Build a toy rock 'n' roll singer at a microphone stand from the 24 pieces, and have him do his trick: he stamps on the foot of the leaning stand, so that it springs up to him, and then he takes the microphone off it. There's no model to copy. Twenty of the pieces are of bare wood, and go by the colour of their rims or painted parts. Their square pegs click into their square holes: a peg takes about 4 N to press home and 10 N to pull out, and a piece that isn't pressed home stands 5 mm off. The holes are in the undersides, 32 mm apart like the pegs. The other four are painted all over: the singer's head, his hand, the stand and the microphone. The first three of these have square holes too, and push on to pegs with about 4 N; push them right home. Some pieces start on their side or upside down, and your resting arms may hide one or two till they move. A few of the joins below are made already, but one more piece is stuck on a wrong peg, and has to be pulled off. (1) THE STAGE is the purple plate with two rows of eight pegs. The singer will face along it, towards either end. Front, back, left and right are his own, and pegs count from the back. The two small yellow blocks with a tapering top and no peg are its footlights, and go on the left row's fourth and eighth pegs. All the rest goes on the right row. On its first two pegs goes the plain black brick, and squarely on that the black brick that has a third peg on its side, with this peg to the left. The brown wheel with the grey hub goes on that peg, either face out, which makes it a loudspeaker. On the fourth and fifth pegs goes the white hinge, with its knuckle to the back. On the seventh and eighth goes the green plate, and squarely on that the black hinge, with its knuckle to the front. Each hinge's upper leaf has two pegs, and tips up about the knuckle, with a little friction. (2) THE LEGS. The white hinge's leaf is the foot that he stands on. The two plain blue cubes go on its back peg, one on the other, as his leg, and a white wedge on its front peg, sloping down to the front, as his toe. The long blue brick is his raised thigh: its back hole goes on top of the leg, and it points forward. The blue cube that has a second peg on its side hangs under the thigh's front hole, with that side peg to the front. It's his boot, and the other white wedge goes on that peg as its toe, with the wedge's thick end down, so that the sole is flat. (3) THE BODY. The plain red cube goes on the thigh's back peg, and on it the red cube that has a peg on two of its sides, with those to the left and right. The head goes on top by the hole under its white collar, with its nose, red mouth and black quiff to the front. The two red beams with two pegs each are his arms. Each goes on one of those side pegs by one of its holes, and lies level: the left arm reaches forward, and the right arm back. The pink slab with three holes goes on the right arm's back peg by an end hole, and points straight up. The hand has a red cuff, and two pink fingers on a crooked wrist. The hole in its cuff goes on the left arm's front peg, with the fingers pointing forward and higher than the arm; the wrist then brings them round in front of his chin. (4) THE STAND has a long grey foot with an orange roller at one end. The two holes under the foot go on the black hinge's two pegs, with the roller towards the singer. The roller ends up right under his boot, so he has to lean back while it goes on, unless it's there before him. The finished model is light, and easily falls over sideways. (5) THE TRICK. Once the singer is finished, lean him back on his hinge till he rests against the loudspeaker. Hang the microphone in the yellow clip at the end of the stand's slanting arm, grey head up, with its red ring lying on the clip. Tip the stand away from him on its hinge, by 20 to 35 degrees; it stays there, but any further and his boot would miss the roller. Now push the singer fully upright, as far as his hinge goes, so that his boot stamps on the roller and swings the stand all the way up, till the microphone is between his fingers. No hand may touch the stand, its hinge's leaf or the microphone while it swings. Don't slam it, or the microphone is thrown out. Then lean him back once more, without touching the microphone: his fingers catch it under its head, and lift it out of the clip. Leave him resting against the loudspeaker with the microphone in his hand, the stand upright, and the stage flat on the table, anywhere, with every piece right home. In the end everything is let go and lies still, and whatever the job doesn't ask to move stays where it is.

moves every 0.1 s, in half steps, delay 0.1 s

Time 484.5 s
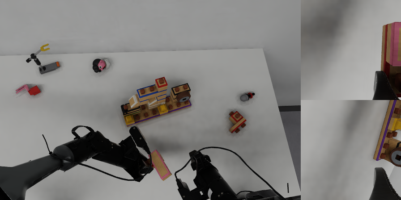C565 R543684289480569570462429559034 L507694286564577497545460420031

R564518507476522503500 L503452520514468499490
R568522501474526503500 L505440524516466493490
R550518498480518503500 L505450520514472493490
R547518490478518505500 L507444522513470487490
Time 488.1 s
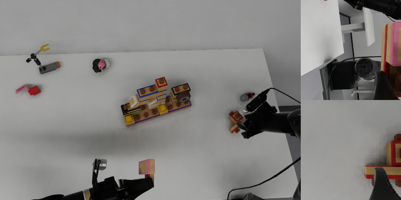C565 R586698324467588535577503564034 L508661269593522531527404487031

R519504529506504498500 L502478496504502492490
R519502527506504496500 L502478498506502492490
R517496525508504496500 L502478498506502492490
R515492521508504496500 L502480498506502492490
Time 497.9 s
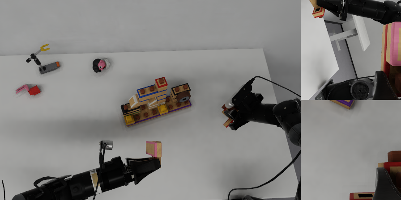C565 R571690330464583542567492574031 L512655282594513532524408470031

R443474475508486504490 L507502516506508504490
R443474471508484504490 L505506516504508506490
R438472463510480504490 L503510522502508506490
R428468456512476505490 L501516528502508510490
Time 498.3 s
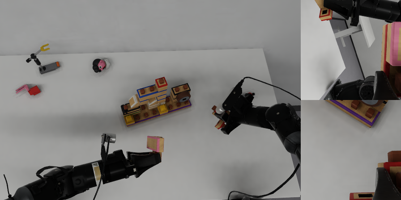C565 R561684326458580543559487580031 L512657286594518529527410467031

R448478465508484504490 L503510516502508506490
R450478462508484504490 L515512511502508504490
R446476455510480506490 L527514511500506504490
R436472447512476509490 L533518514500506504490
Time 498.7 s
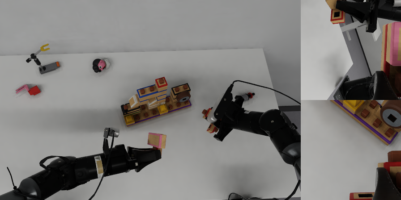C565 R552680321452577543549483585031 L513661288594522525530411467031

R454480460508484506490 L525510511
R456480454508482506490 L516502505
R453478446510480506490 L510492500
R443474435512474509490 L508490500
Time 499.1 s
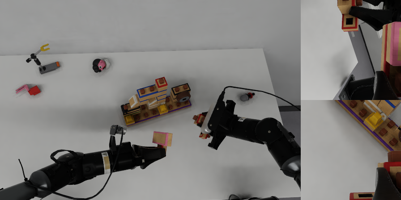C565 R544675314445573541540479589031 L516664289594525524532411466031

R458482452508482506490 L508490500
R464482450508482508490 L508490502
R463480442510480510490 L506490502
R459478434510476510490 L506490502
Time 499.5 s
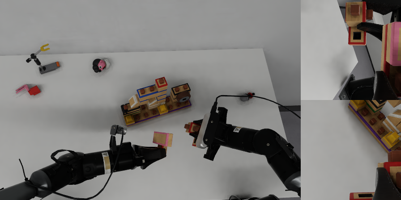C565 R537671305438568539530475592031 L516664289594525523532411466031

R466484448508482508490 L506490502
R476486455506484506490 L506490502
R482488459506486506490 L506490502
R484490461504488506490 L504492500
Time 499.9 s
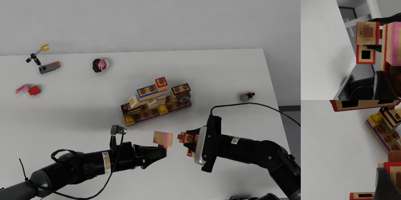C565 R532668297432564535521471593031 L516663289594524523531411466031

R486494463504490506490 L504494500
R487496469502492506490 L504494500
R489496473502492506490 L504494500
R491496478502494504490 L504494500
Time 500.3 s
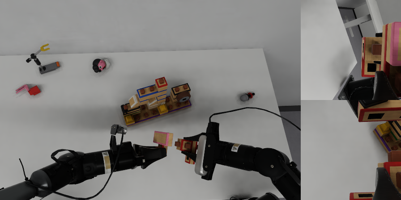C565 R530667293428562532516470594031 L516663289594524523531411466031

R491496480502494504490 L504494500
R493498480502494504490 L504494500
R495498484 L504496500
R497500488 L504496500
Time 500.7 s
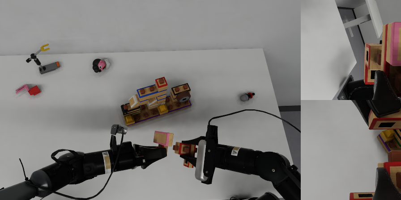C565 R528666290426560530512468594031 L516663289594524523531411466031

R498502492 L502496500
R500504498 L502496500
R502504500 L502496500
R502504500 L502496500
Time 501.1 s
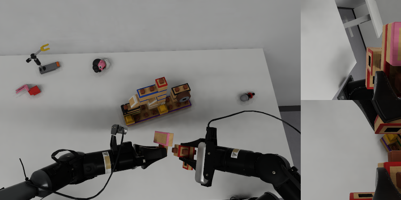C565 R528665289425560529512469594031 L516663289594524523531411466031

R502504500 L502496500
R502504502 L502496500
R504504502 L502496500
R504504502
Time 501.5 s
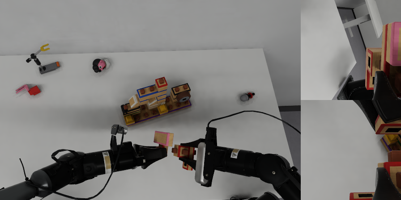C565 R528665288425560529512469594031 L517663289594524523531411465031

R502504500
R502504500
R502504500
R504504502
R504504502 L504506502500498502490
R504504502 L508510504502496504490
R502504500 L510514506502494506490
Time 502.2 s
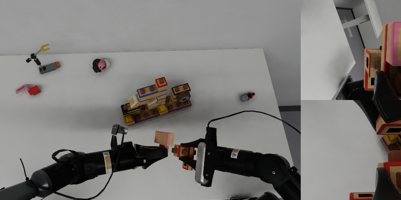C565 R528665288425560529512469594031 L518662289595523523530411465031

R502504500 L512512507500496504490
R502504500 L512510505
R502504500 L510508504
R502504500 L504508502
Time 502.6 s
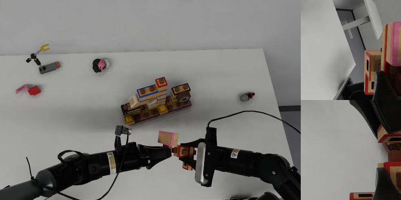C565 R528665288425560529512469594031 L520662289594523524530411465031

R504504502 L500510504
R504504502 L498510504
R504504502 L498510504
R502504500 L498510504
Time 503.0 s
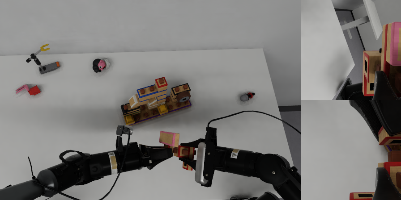C565 R528665288425560529512469594031 L520662289594523524530411465031

R502504500 L498510504
R502504500 L496510504
R502504500 L498508504
R502504500 L498506502
L498504502
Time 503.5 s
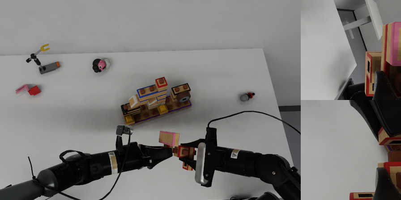C565 R528666288425560529512469594031 L520663290594524525532412465031

hold
hold
hold
hold
hold
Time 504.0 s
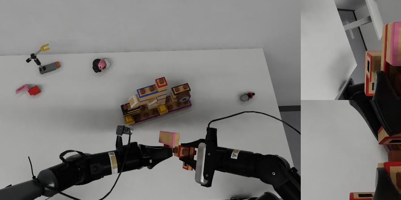C565 R528666288426560530513469594031 L520663290594524525532412465031

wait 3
L504500498500502498490
L508500498
L510502498
L512502501
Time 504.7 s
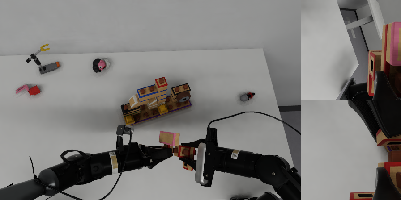C565 R528666289426560530513469594031 L520665290593525525533412466031

L514498499502502494490
L514494497502502494490
L512494499
L510498500502500498490
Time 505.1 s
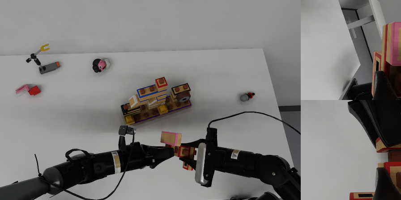C565 R528666289426560530513469594031 L521666290593525525533412466031

L508498498
L506496498
L504492496
L502490494
